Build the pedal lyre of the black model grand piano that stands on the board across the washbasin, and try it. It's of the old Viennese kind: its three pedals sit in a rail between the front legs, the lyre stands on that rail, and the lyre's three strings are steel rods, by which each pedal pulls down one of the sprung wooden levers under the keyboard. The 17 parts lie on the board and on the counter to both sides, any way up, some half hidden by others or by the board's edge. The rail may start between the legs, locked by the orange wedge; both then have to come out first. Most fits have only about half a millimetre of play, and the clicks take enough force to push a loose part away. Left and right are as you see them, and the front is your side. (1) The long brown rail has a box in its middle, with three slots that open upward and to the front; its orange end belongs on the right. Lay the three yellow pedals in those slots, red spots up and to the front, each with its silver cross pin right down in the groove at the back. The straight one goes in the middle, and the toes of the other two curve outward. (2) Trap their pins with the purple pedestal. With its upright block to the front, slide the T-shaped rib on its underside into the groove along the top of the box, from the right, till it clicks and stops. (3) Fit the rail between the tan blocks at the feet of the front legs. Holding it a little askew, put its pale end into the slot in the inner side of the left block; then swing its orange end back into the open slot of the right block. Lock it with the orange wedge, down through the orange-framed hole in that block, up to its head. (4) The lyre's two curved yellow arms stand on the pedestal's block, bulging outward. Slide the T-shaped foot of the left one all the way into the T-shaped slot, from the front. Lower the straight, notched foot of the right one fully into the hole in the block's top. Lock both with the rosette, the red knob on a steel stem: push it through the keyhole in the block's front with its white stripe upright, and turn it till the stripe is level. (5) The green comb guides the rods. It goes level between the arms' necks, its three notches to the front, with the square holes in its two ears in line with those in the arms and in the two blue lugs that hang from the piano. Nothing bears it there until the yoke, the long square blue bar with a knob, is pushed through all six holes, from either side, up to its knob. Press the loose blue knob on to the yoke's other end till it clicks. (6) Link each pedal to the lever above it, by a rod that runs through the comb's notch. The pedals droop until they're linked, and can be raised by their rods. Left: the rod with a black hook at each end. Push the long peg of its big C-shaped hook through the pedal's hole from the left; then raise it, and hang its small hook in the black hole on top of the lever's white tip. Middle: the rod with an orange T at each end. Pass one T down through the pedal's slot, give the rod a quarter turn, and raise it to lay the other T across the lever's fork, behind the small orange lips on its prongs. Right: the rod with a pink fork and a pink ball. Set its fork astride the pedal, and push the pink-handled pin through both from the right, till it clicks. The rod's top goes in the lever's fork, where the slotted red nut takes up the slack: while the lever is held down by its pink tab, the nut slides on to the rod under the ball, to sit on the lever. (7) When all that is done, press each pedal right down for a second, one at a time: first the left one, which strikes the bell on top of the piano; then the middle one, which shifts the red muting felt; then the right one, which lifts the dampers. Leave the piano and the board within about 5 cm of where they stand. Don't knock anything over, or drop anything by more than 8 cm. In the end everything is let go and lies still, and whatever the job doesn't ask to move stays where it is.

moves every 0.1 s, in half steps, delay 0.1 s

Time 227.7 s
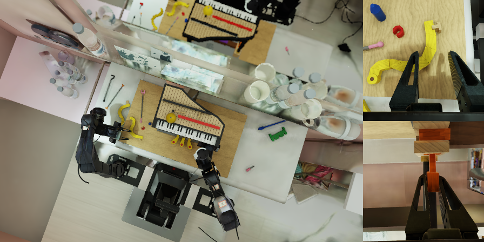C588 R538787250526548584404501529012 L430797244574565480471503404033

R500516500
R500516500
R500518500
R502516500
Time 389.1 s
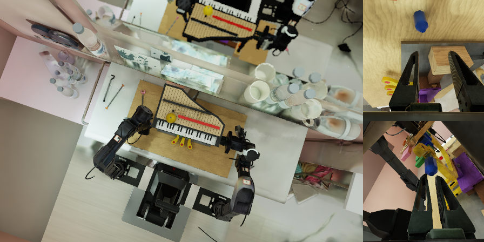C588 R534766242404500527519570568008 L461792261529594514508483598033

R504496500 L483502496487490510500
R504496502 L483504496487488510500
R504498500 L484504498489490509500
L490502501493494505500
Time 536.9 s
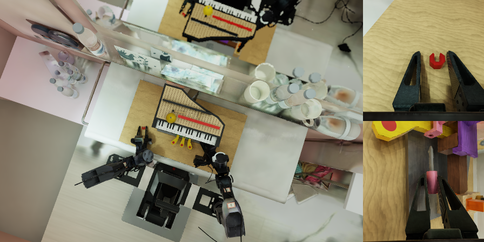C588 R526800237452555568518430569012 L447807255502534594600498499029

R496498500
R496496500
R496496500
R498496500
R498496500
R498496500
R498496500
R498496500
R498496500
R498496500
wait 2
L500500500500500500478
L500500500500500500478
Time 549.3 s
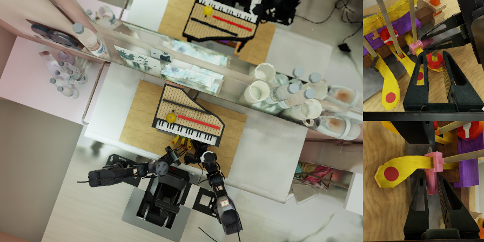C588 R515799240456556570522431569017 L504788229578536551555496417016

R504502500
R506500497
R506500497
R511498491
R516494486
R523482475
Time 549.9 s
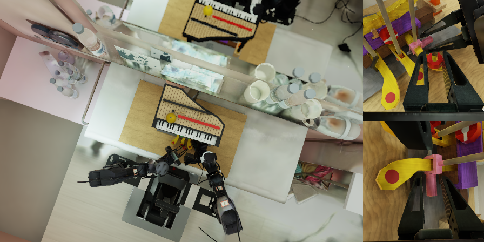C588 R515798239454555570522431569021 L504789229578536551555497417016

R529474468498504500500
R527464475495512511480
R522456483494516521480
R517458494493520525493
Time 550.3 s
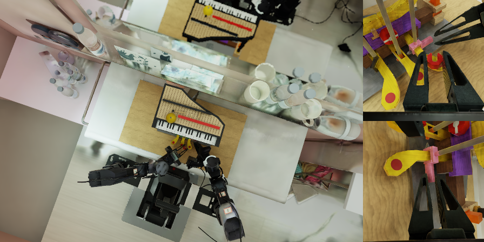C588 R518793234454555570531436570000 L504789229578536551555496417016

R514458500491522529500
R512460503491522529500
R512462503491522529500
R512462503489520529500
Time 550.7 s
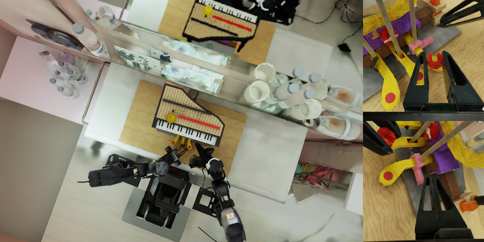C588 R519787235453550573551448569000 L504789229578536551555496417016

R514462500490520531500
R514460500490520531500
R512460501490520531500
R514460500490520531500
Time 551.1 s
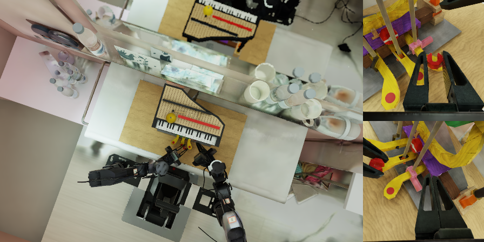C588 R519780235452545575570469564000 L504789229578536551555496417016

R514462498490518531500
R514462496490518531500
R514460496490518531500
R514464496490516531500 L506492503502496500490
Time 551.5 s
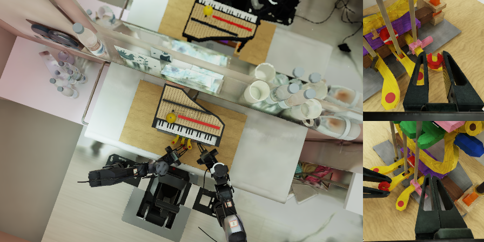C588 R520772235451539578584496555000 L504789229578536551555496417016

R512466497488516532500 L513484507506490499490
R512474497486516532500 L525470509512482497490
R510478497485514530500 L533462510515476494490
R512480497483514530500 L535456504515472492490
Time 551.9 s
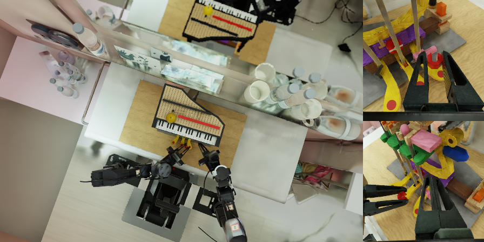C588 R520767235450535579587519547000 L506785231573531561564500423016

R512480499484514532500 L534456498513472490490
R512480499484514532500 L528454495513472490490
R510480497483514530500 L519456494511470491490
R510480497483514530500 L506454497509470489490
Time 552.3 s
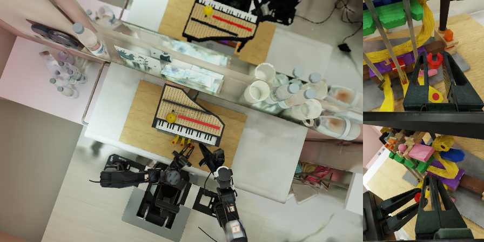C588 R521763235449532580581547533000 L512775232557519580581504442016

R510480497483512530500 L496452502509470489490
R512480497483512530500 L487450508507468489490
R512480497482514532500 L483452506505468489490
R510480497482514532500 L487460510503476492490
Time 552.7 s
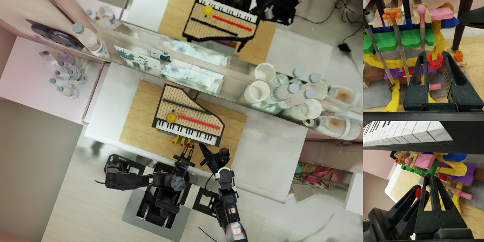C588 R521759234448530580571567522000 L509767234540512591592501460016

R509482495483512530500 L494470517501484494490
R509482495483512530500 L498484520502492498490
R511482495481512530500 L502492520
R511480495483512530500 L502496514
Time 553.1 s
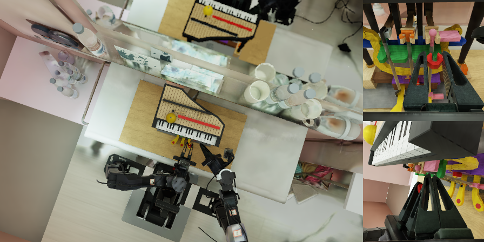C588 R521755234447528580552585505000 L509762236532510594595498468016

R510482497483512530500 L501498508
R504490504488508520500 L500498504
R501498510493504509500 L498500504
R497504512495504507500
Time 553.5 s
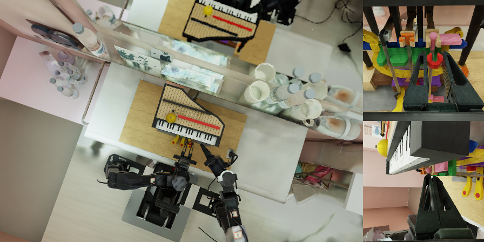C588 R521751234446525581538592497000 L509762237532509594595498468016

R497510512495504505500 L498500504
R495510513
R495510513
R496508515
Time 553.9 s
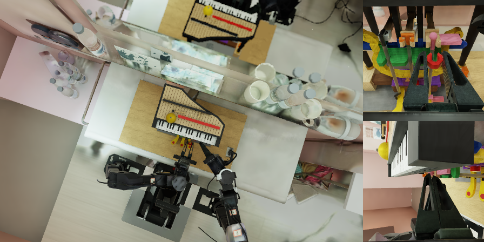C588 R519752236446525581536593495000 L509762237532509594595498468016

R499508510 L498500504
R503506506
R504504502
R504504502
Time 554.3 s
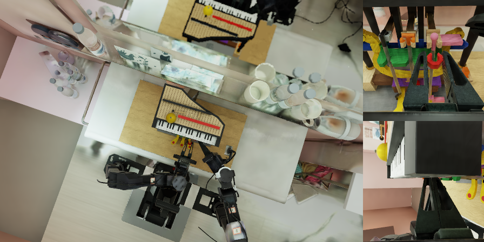C588 R519752237446525580536593495000 L509762237531509594595498469016

R504504502
R504504502
R504504502
R504504502
R504504500
R504504500
R502504500
R502502500
hold
R504502502
R504504502
R504504502
R504504500
R504504500
R504502500
R504502500
R504502502
R504504502
R504504500
R504504500
R504502500
R501504506
R499506512
R496512519
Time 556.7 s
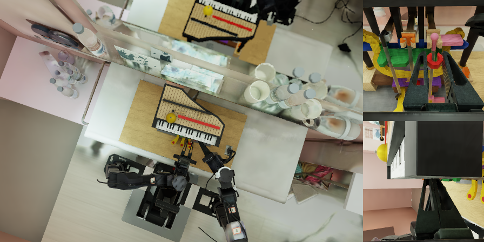C588 R519753238446525581536593495000 L509762237531509594595498469016

R494514521
R494518519
R498520516
R501522510
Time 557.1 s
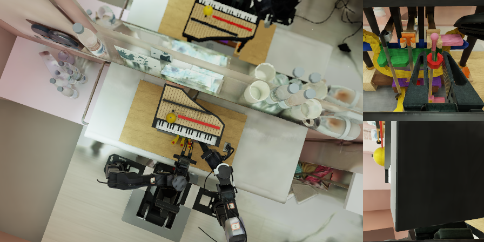C588 R517754241446524581535593495000 L509762237531509594595498469016

R502524504
R502526502
R502522502
R504518500
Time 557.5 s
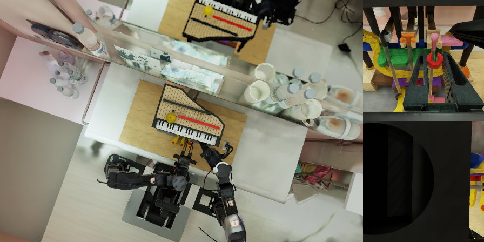C588 R517757242446524581535594496000 L509762237531509594595498469016

R504522500
R504526500
R504528500494500499500
R504528500494500499500
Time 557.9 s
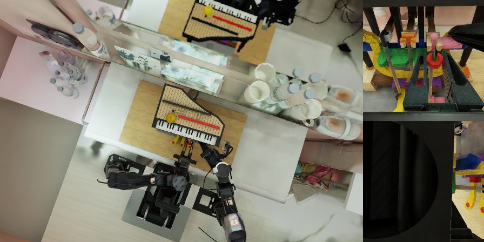C588 R517758242446522581535594497000 L509762237531509594595498469016

R504530500494502499500
R504528500494502497500
R504524500494502497500
R504520498492502499500
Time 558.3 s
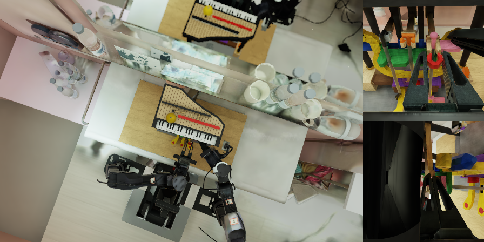C588 R517759242446522581535594498000 L509762237531509594595498469016

R504522500492502499500
R504520500494500499500
R504520500494500497500
R506520499494502497500
R504520500492502499500
R504520500492502499500
R504520500492502497500
R504520498494500497500
R504522500494502499500
R504522500492502499500
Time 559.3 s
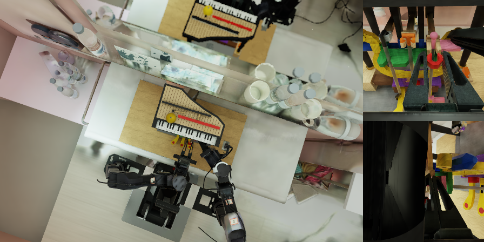C588 R517759242446522581535594498000 L509762237531509594595498469016

R504520498492500499500
R504520500492500497500
R506522499494502497500
R506522499494502499500
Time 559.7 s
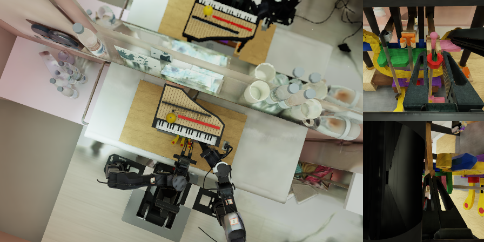C588 R517759242446522581535594498000 L509762237531509594595498469016

R504522500492502499500
R504520500492502497500
R504520500492502497500
R504522500492502499500
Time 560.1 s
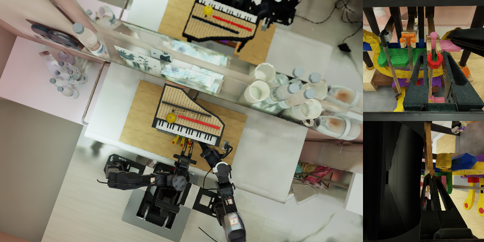C588 R517759242446522581535594498000 L509762237531509594595498469016

R504522500494502499500
R504522500494500497500
R504520498492500497500
R506520499492502499500
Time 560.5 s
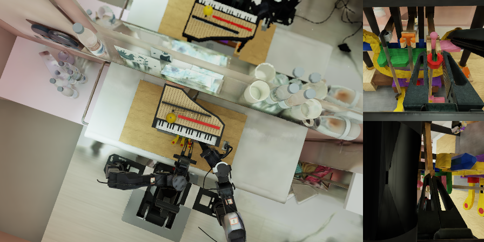C588 R517759242446522581535594498000 L509762237531509594595498469016

R506522499492502499500
R504522500494502499500
R504524500494502497500
R504528500492502497500
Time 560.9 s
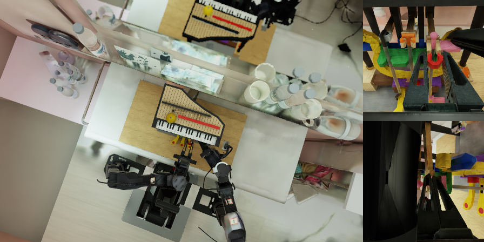C588 R517759242446522581535594498000 L509762237531509594595498469016

R504532500492502499500
R504534498492502499500
R504536498492500497500
R504536498490500497500
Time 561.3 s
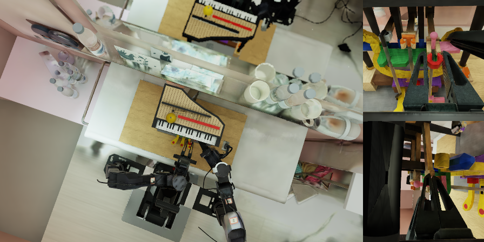C588 R517760242446520582534594499000 L509762237531509594595498469016

R506534499490502497500
R506532499490502497500
R504532498490502497500
R504532498490502497500
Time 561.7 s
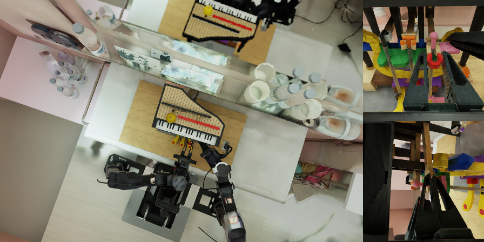C588 R517760242446520582534594499000 L509762237531509594595498469016

R504532498490500497500
R504532498490500497500
R506532499490502497500
R506532499490502497500
R506532497488502497500
R504532498488502497500
R504532498490502497500
R504530498490500497500
R504532498490500497500
R506532499488502497500
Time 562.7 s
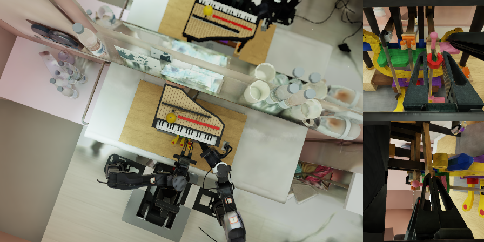C588 R517760242446520582534594500000 L509762237531509594595498469016

R506532499488502497500
R506532497490502497500
R506532497490502497500
R504532498488502497500
R504532498488502497500
R504532498488500497500
R504532498488500497500
R506532499489502495500
R506532499489502495500
R504532498488502497500
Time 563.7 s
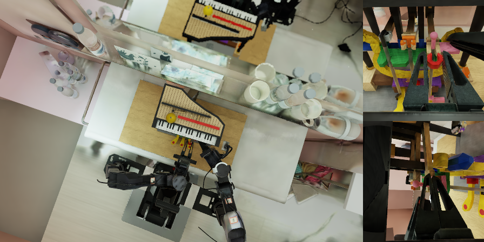C588 R517760242446520582534594500000 L509762237531509594595498469016

R504532498488502497500
R504532498488500497500 L502498502
R504532498488500497500 L503496506
R506532499490502497500 L503498508
R506532499490502497500 L505498509
R506532499490502497500 L505500509
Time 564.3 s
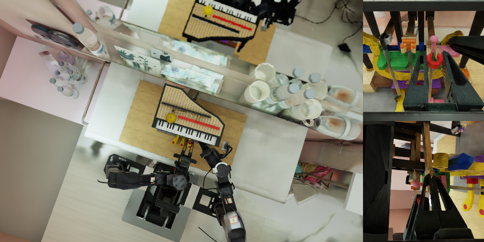C588 R517760242446520582534594500000 L509761238531509595595497469016

R504532500488502497500 L505500509
R504532498488502497500 L503500506
R504532498490502497500
R504532498490500497500
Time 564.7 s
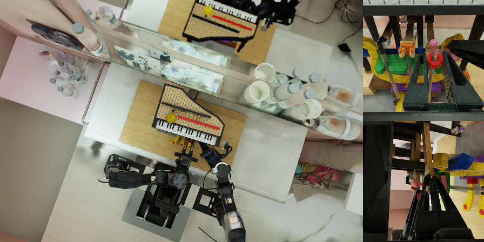C588 R517760242446520582534594500000 L510760239531509595595497469016

R504532498488500497500
R506532499488502497500
R506532499490502497500
R504532500490502497500
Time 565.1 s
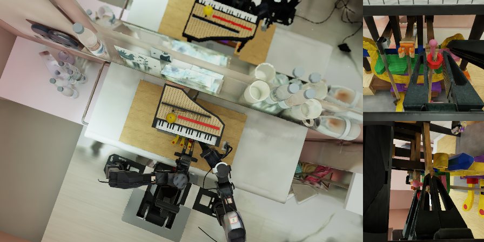C588 R517760242446520582534594500000 L510761239531509594595498469016

R504532500490502497500
R504532498488500497500
R504532498488500497500
R506532499490502497500
R506532499490502497500
R506532499488502497500
R504532500488502497500
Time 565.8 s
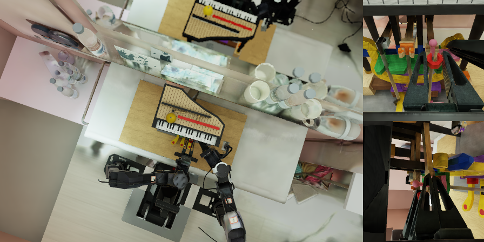C588 R517760242446520582534594500000 L510761239531509594595498469016

R504532500490502497500
R504532498490502497500
R504532498488500497500
R504532498488500497500
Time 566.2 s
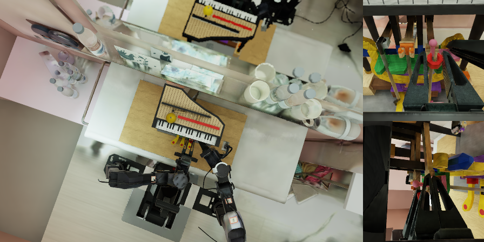C588 R517760242446520582534594500000 L510761239531509594595498469016

R506532499490502497500
R506532499490502497500
R504532500490502497500
R504532500488502497500
